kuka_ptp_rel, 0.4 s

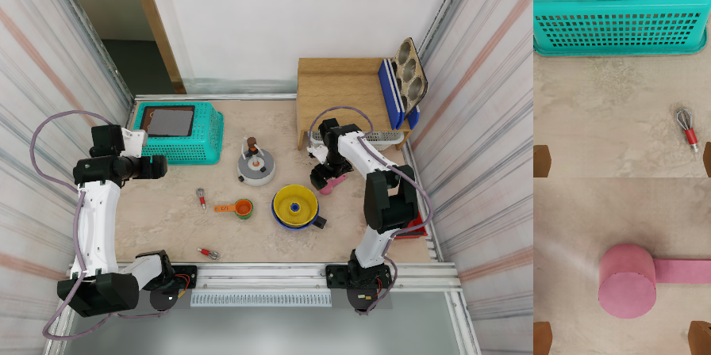R joints 14 101 75 -65 0 -21, 308 -230 78, -1 0 -100, 57 -82 -1, 73. L joints 9 63 70 -63 6 8, 272 331 239, 56 0 -83, 0 -100 0, 82. Camera -168 -28 960, 48 1 -88, 0 -100 -1

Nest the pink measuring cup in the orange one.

R: PTP_REL {A1 -0.18, A2 1.85, A3 -3.84, A4 5.39, A5 0.16, A6 0.34}
R: GRIP(72.7)
L: GRIP(82.4)
